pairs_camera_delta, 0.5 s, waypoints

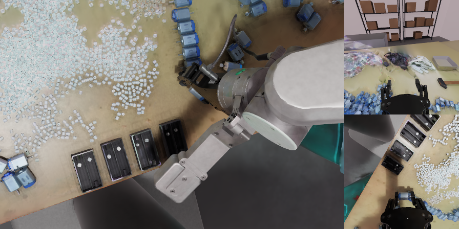R 39 -37 677, -30 -8 95, -76 -59 -28, 35. L -319 -203 345, -22 -97 12, 94 -18 30, 70. Camera 694, 30 8 -95

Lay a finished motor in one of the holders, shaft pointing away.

R: position x=-108 y=+87 z=-17 rotation rx=-9.3 ry=-2.2 rz=+29.2 grip=-6
